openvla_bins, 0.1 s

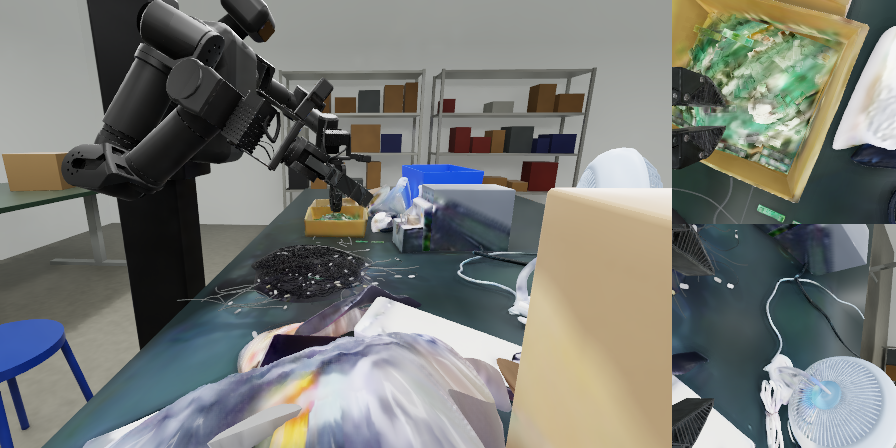R 60 -40 621, 80 51 31, 22 23 -95, 108. L -1 -56 1200, 0 97 24, 32 23 -92, 21. Camera 323, 0 -97 -24

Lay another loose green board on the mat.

128 128 128 128 128 128 255 128 130 128 128 128 128 49
